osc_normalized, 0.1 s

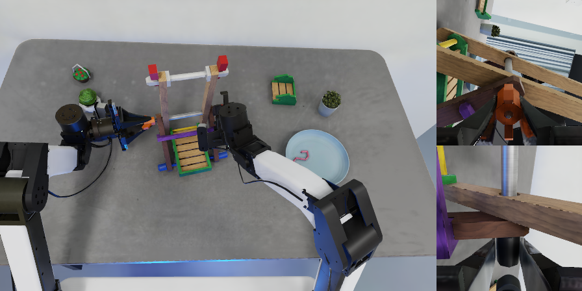R 500 -62 137, 84 21 -50, 49 12 86, 21. L 453 134 135, 25 -97 -1, 22 5 97, 21. Camera 3 -1 842, 48 -7 -88, -1 -100 8

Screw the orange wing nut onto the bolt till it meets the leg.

[0.000, 0.000, 0.000, 0.000, 0.000, 0.000, 1.00, 0.000, -0.006, -0.002, 0.042, -0.157, -0.003, 1.00]
